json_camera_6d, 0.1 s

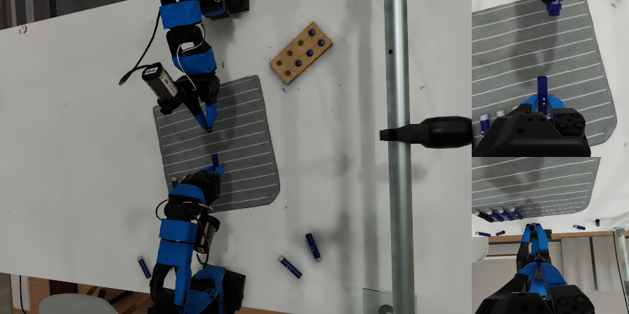R -41 -64 580, 22 83 51, 92 -1 -38, 5. L -33 26 656, 33 -42 85, 94 4 -34, 11. Camera 665, -34 6 -94
{"right": {"position": [-0.041, -0.064, 0.580], "rotation": [0.313, -0.559, 0.768, 0.925, -0.006, -0.381], "gripper": 0.005}, "left": {"position": [-0.033, 0.026, 0.656], "rotation": [-0.108, -0.907, -0.407, 0.939, 0.041, -0.340], "gripper": 0.011}}

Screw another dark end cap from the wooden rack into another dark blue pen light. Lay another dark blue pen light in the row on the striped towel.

{"right": {"position": [-0.051, -0.057, 0.588], "rotation": [0.295, -0.556, 0.777, 0.936, 0.005, -0.352], "gripper": 0.000}, "left": {"position": [-0.039, 0.018, 0.642], "rotation": [-0.125, -0.888, -0.442, 0.939, 0.037, -0.341], "gripper": 0.000}}
